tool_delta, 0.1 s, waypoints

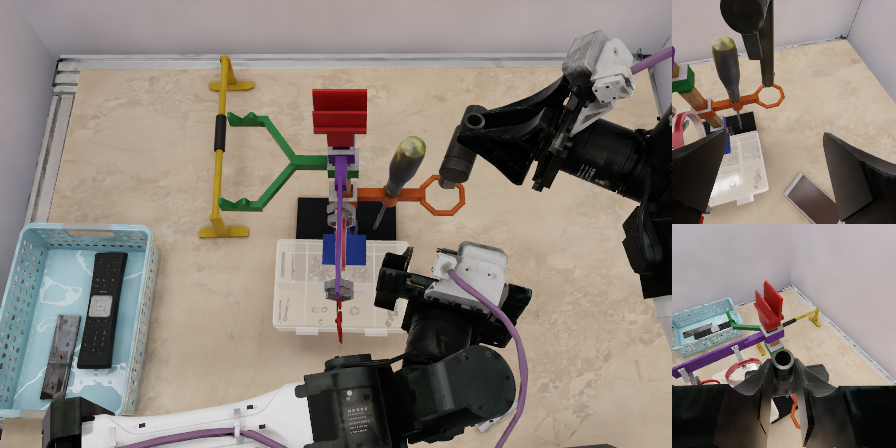R 135 541 341, -87 5 49, 49 0 87, 19. L 114 642 229, 26 18 95, 96 0 -27, 88. Camera 983, -2 92 40, 100 2 0

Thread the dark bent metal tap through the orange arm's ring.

R488502502499499502481 L500500500500500501501
